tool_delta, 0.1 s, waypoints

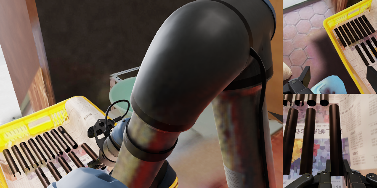R -132 673 622, -35 82 44, 78 0 62, 21. L -463 291 444, -9 89 45, 98 -1 20, 87. Camera 704, 0 54 84, 100 0 0

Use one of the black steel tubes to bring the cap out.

R532518455500501500479
